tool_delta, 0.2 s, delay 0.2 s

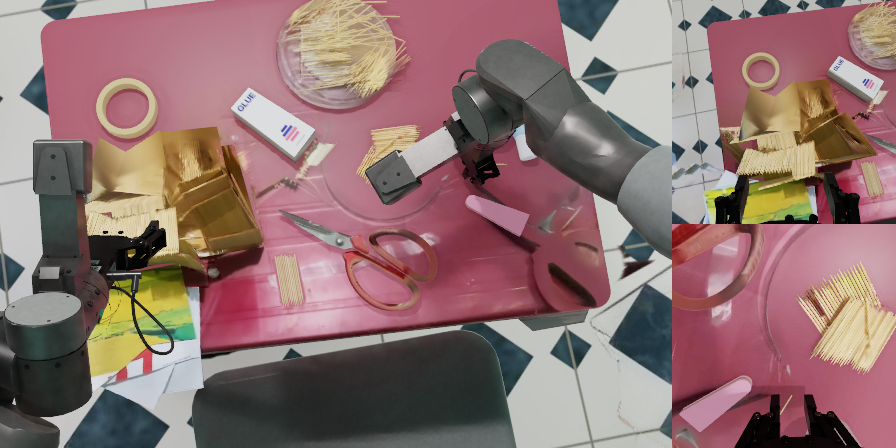R 162 1139 297, -1 100 -1, -47 0 88, 22. L -232 969 176, 3 84 54, 100 -3 0, 70. Camera 1164, 0 98 19, 100 0 0

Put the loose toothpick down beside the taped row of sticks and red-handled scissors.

R490499505500499486501
